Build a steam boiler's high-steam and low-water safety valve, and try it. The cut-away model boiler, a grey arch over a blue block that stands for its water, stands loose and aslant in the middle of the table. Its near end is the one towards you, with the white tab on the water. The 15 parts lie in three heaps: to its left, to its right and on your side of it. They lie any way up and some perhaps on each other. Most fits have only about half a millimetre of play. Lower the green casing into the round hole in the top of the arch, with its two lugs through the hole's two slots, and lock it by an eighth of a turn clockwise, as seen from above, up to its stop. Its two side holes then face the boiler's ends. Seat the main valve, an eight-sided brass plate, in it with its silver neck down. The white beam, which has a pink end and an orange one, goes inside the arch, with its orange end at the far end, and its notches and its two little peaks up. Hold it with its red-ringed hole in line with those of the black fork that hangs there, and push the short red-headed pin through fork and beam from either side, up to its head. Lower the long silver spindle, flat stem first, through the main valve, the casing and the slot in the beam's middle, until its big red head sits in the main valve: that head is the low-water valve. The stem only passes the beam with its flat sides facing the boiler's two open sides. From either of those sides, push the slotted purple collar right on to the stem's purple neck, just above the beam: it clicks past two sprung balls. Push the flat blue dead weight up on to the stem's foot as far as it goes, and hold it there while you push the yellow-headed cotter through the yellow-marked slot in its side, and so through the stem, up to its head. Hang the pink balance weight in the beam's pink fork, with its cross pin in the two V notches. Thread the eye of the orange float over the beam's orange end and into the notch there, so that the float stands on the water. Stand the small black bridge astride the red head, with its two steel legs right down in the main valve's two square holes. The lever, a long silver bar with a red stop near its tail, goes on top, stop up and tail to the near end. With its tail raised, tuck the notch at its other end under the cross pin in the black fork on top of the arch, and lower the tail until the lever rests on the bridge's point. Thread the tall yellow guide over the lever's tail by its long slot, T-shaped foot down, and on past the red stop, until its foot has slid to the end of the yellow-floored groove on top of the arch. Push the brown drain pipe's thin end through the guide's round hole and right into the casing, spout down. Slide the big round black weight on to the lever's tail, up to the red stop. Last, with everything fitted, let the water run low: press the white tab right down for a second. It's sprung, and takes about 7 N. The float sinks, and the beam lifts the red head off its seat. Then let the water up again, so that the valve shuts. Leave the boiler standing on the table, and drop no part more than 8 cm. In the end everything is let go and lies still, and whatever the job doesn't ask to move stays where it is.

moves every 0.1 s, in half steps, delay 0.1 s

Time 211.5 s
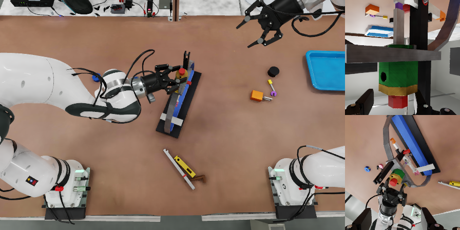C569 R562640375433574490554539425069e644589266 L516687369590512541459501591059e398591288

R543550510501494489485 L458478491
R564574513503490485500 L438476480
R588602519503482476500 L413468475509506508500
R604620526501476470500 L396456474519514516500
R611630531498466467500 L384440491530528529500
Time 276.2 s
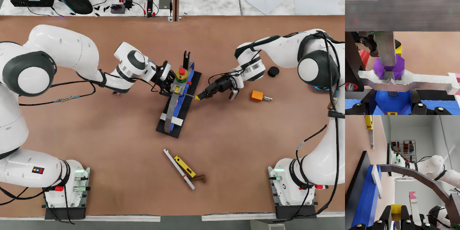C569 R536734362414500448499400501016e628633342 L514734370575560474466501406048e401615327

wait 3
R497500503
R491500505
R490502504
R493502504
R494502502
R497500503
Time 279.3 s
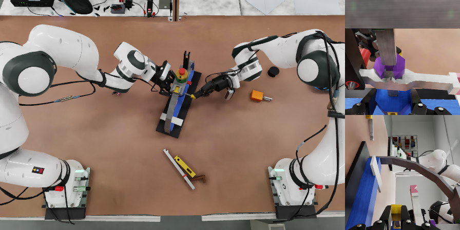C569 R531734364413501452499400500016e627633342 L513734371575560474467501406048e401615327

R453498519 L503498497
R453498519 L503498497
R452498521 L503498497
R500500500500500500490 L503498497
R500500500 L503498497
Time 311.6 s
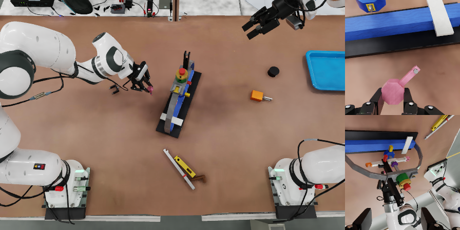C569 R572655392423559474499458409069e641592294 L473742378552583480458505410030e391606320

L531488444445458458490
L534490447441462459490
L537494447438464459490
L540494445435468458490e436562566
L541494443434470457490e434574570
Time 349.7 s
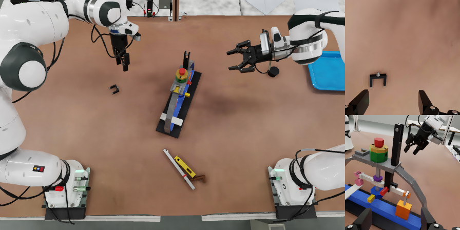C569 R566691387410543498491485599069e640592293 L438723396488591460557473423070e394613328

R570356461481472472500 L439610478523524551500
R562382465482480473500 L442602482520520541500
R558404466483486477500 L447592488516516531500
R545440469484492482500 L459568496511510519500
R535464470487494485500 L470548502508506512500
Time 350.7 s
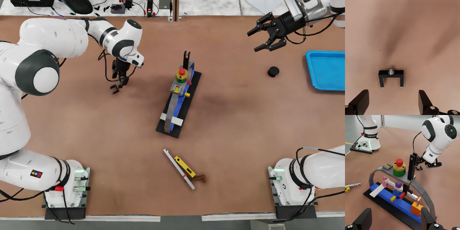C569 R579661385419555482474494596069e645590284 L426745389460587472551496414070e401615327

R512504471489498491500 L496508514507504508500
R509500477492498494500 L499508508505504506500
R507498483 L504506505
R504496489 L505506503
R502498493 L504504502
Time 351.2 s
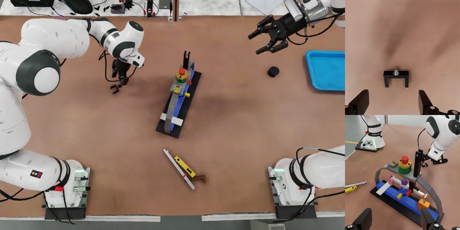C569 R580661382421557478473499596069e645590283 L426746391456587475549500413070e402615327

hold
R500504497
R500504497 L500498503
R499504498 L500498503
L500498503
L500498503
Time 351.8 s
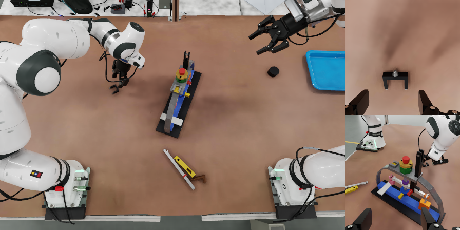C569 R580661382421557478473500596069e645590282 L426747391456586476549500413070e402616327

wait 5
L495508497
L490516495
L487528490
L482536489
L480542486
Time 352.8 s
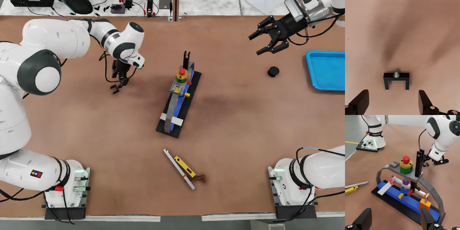C569 R580661382421557478473500596069e645590282 L425748391456586475549500413070e402616328

L478540484500498500500
L477536483
L478530484
L480526486
L481522487
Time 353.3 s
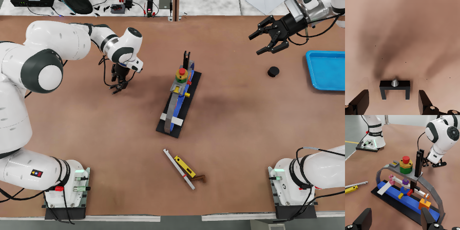C569 R580661382421557478473500596069e645590282 L423755389457586474550499413070e401619330

L484518487
L485514489
L487510490
L488508492
L489506494
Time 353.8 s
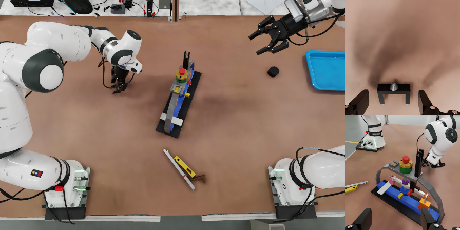C569 R581661382421557478473499596069e645590282 L421757388457586474550499413070e401619331

L489506494
L491504492
L491504492
L491502492
L493498495
L497494497
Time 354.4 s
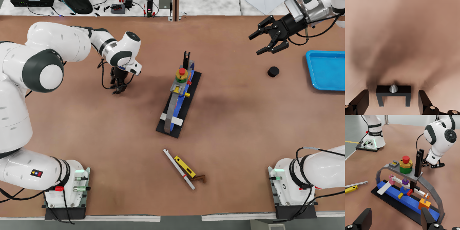C569 R581661382421557478473499596069e645590282 L420759388457586474550499414070e401619331

L499492498
L499490498
L499492498
L500494497
L502496499
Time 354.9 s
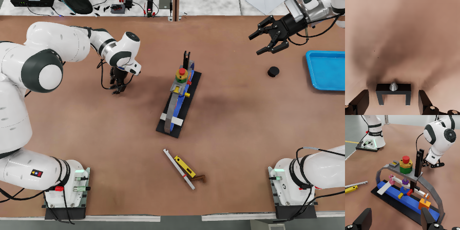C569 R581661382421557478473499596069e645590282 L420758388457586475550500414070e401619330

hold
hold
hold
hold
hold
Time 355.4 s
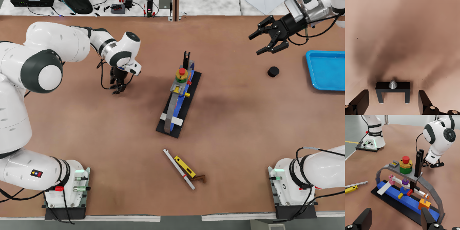C569 R580661382421557478473499596069e645590282 L420758387456586475550500413070e401618330

hold
L500502500500500500460
L500502500500500500460
L500502500500500500460
L500502500500500500460
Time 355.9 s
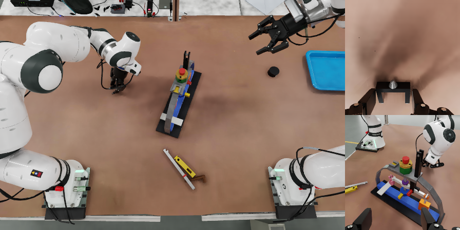C569 R580661382421557478473499596069e645590282 L420758387456586475550500413049e401618330

L500502500500500500460
L500502500500500500460
L500502500500500500460
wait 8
L500488500
L500472500
L506438500497502497490
L510406499495504491490
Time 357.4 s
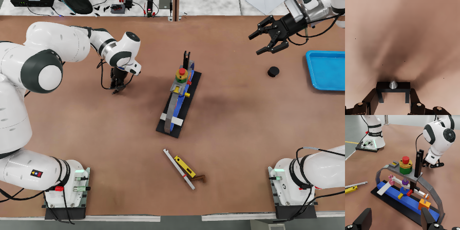C569 R580661382421557478473499596069e645590282 L420757388456586475550500413046e401617329

L531368497489508478490
L554342486483512465490
L570332480479514452490
L574332479479518445490
L577346476479520439490
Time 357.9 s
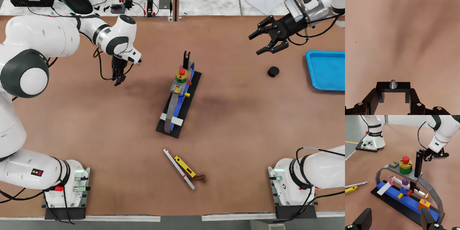C569 R580661382421557478473499596069e645590282 L428737390469592475543490410046e397609322

L581358472479522436490
L590372470481524432490
L599380468482526431490
L606386467488526428490
L609388467491528428490
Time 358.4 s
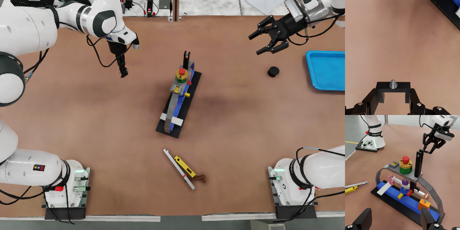C569 R580661382421557478473499596069e645590282 L445714387502595469523470408046e391600312

L612392464495528427490
L612394464500526426490
L616396463504524425490
L617398465510522426490
L620402465514520427490
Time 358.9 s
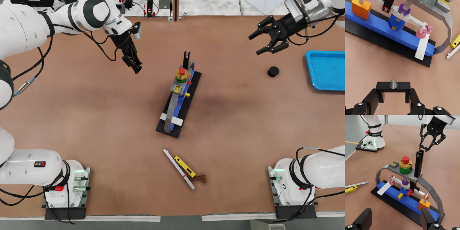C569 R580661382421557478473499596069e645590282 L466698383537586465494465407046e389597307

L623402465518518429490
L622404466519516433490
L617406468520512438490
L610410471520510443490
L603414475519508449490
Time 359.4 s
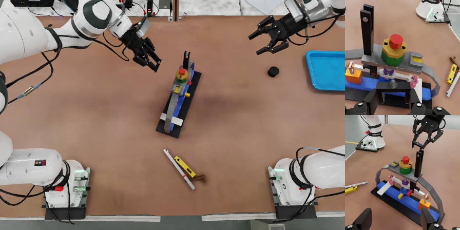C569 R580661382421557478473499596069e645590282 L489684377565569467473480406046e389594302

L594418477519506455490
L591420480517504459490
L582434482514502464490
L573446484514502470490
L552468490510502475490
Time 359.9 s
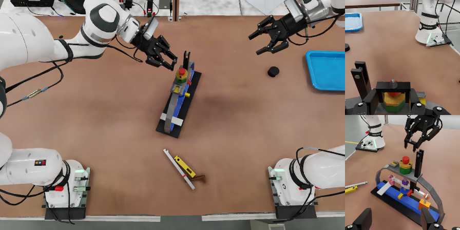C569 R580661382421557478473499596069e645590282 L505675372577556470467494406046e391594300

L536482496508502482490
L523482502505500485490
L520478504504500486490
L521472506503500485490
L521470506501500486490
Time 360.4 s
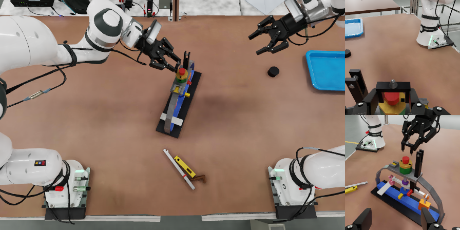C569 R580661382421557478473499596069e645590282 L508676371579554471467498406045e391594300

L521468506501500486490
L521468506501500486490
L518472506502502487490
L512478505502502493490
L508484506
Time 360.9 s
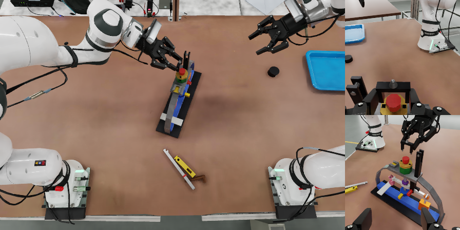C569 R580661382421557478473499596069e645590282 L510674371581551472467500406045e391594300

L504490505
L501494504
hold
hold
hold
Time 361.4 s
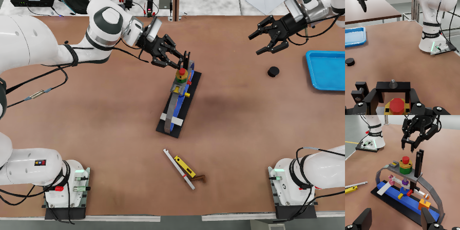C569 R580661382421557478473499596069e645590282 L511672372582550472467502406045e391594300

L499502496
L499500496
L499500496
hold
hold
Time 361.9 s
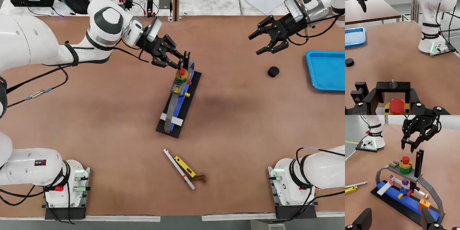C569 R580661382421557478473499596069e645590282 L511672372582550472467501406045e391594301

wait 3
L499506498
L502510499
L503514497
L505520496
L507522496
L507526496
L509528498
L510528499
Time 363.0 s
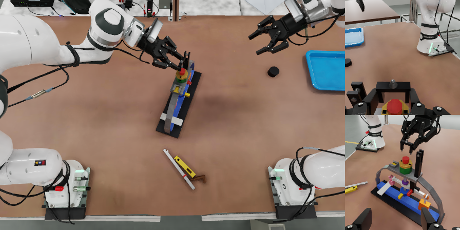C569 R580661382421557478473499596069e645590282 L512674371582549470466500406045e391594302

L508526501
L507522502
L505518503
L505516503504496502490
L505516503504496502490
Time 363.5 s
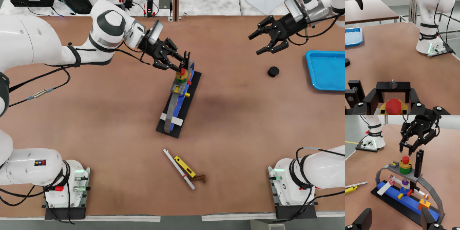C569 R580661382421557478473499596069e645590282 L512675370582549470466499406045e391595303

L504514499
L503510497
L500506497
hold
hold
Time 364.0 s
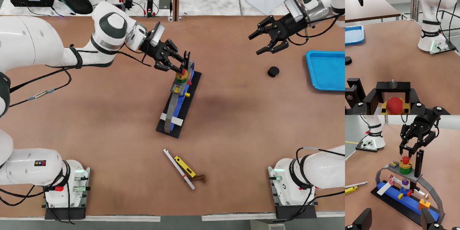C569 R580661382421557478473499596069e645590282 L513677370582550471467500406045e392595303

hold
L498496501
hold
hold
hold
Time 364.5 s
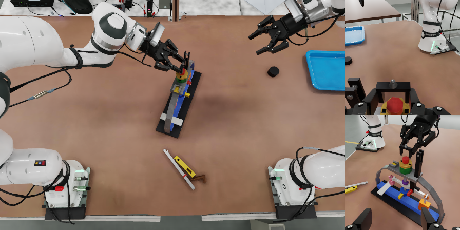C569 R580661382421557478473499596069e645590282 L513677370582549471467500406045e392595303

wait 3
L499504498
L499510498
L499516498
L502520499
L503522500
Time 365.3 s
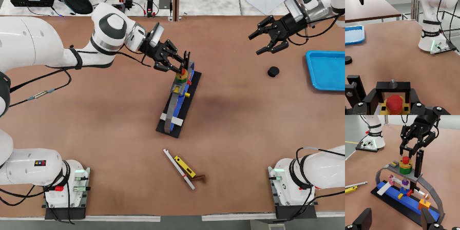C569 R580661382421557478473499596069e645590282 L512678370582550471467500406045e392595303

L504524502
L505524503
L507524505
L507520505
L507520505
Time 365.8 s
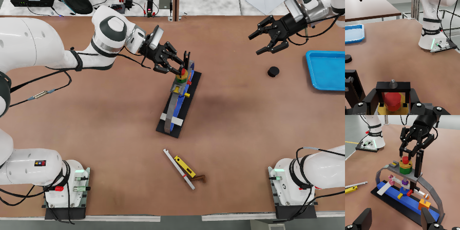C569 R580661382421557478473499596069e645590282 L512681370582550472467501406045e392595303

L505520503
L505520503
L507518502
L505506503
L503496503
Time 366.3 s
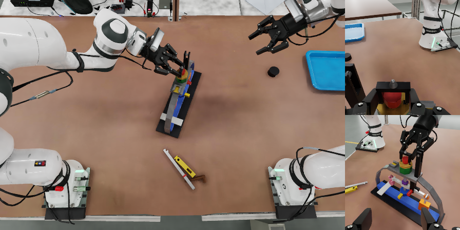C569 R580661382421557478473499596069e645590282 L512684370582550472468500405045e392596305

L501496502
L501494502
L501494502
L501496502
L501496502
L501496502
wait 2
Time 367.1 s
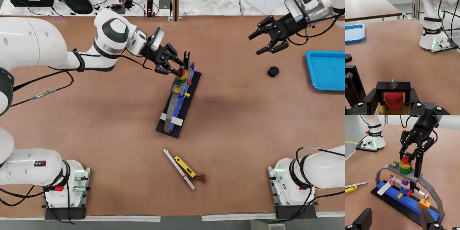C569 R580661382421557478473499596069e645590282 L513683370582549472467501405045e392596305

hold
hold
hold
hold
hold
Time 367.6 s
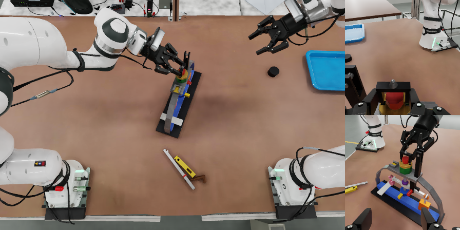C569 R580661382421557478473499596069e645590282 L513683371582550472467501406045e392596306

hold
L499504498
L499510498
L499510498
L499508498
L499504498
hold
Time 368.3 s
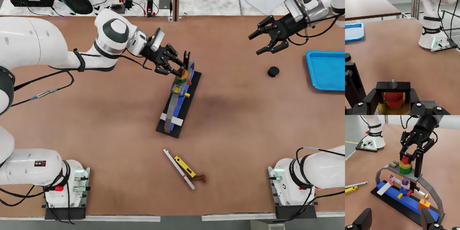C569 R580661382421557478473499596069e645590282 L513684370582549471467500406045e392597306

hold
L499504498
L499508498
L499512498
L499516498
L499516498
L499516498
L499512498
L499510498
L499506498
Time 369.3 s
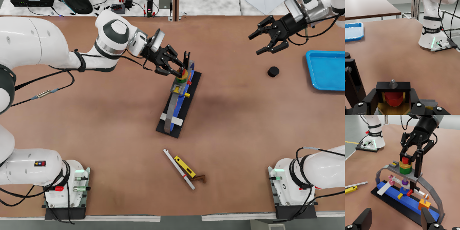C569 R580661382421557478473499596069e645590282 L513686371582549471467499406045e392597307

L499506498
L499506498
L499504498
L499502498500500500516
L499500498500500500516
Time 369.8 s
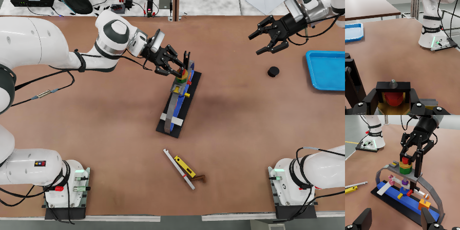C569 R580661382421557478473499596069e645590282 L513686371582549471467500406045e392597307

L499500498500500500516
L499498498500500500511
L491490502
L484482506
L466470513
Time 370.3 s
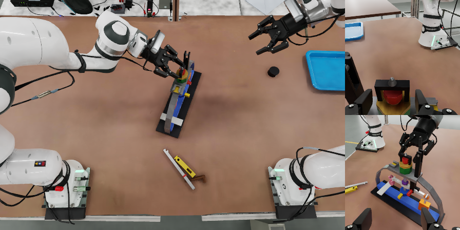C569 R580661382421557478473499596069e645590282 L513687370582550471467500406062e392597307

L448460519
L435446501497504503500
L428436475498506507500
L445440436498508513500
L462448406496508520500
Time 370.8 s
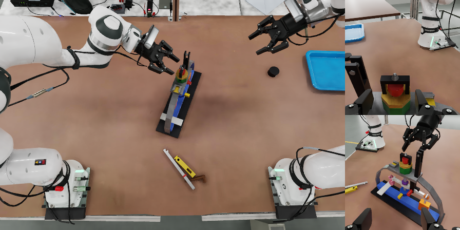C569 R580661382421557478473499596069e645590282 L507682372582549470466501406062e390595304

L479458378495508525500
L487464363495510528500
L494474349496510532462
L499480343499512535462
L501494338500514540463
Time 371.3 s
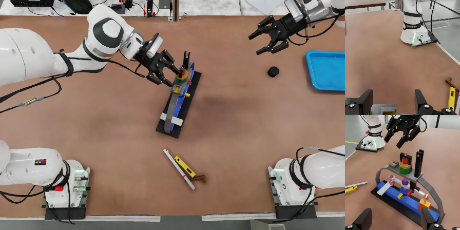C569 R580661382421557478473499596069e645590282 L507676351572559464459495409052e393590287

L501506336503514543479
L500526341505514543494
L500542347508516543500
L499562358512516542500
L502576371517514541500
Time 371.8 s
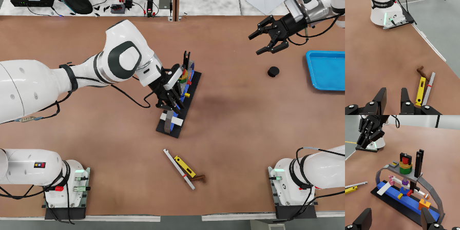C569 R580661382421557478473499596069e645590282 L511681320551575458450486415023e396589271

L504588383523516539500
L505596390524516534500
L508604396526518530500
L513610399525520526500
L519614399523522520500
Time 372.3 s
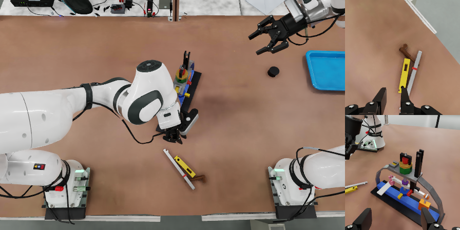C569 R580661382421557478473499596069e645590282 L513699297526592470441490420023e399589268

L525616397519524513500
L528620391514526507500e556534645
L528628389510526502500e576546625
L523632395508526501500
L518630405510524499500
